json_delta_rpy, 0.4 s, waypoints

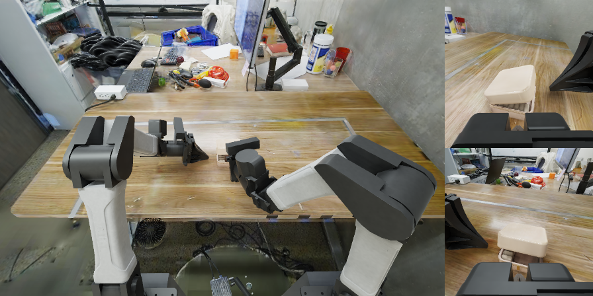R 385 -5 54, 91 26 -32, 28 -96 1, 0. L 441 99 34, 22 -94 -25, -96 -25 9, 0. Camera -74 30 620, 69 1 -72, -1 -100 -2

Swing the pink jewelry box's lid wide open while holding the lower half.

{"right": {"position": {"x": 2.5, "y": -1.7, "z": 2.1}, "rotation": {"roll": 0.8, "pitch": -2.8, "yaw": -1.2}}, "left": {"position": {"x": 1.3, "y": -9.7, "z": 19.0}, "rotation": {"roll": -0.3, "pitch": -3.9, "yaw": -1.3}}}
